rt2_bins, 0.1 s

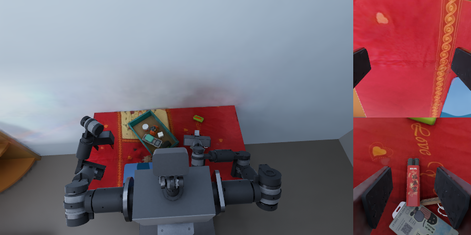R 425 -157 66, 64 -8 -77, -13 -99 -1, 43. L 372 416 91, -2 0 -100, 3 -100 0, 86. Camera -168 -16 1268, 53 -2 -85, -6 -100 -2

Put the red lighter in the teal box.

0 127 127 127 127 129 128 134 128 128 128 128 128 128 0
